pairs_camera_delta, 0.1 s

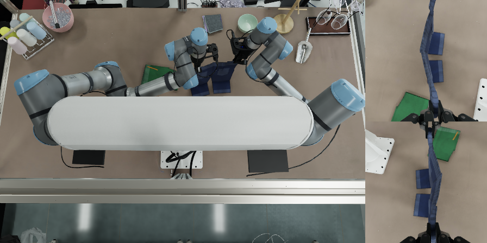R 295 -340 1331, -26 26 93, -17 -96 22, 11. L 78 -299 1327, 2 23 97, 16 96 -23, 12. Camera 1530, -1 -20 -98

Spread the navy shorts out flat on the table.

R: position x=-14 y=-72 z=+63 rotation rx=+4.1 ry=-0.5 rz=+0.2 grip=-11 | L: position x=-15 y=-74 z=+63 rotation rx=+4.5 ry=-0.9 rz=+0.1 grip=-12
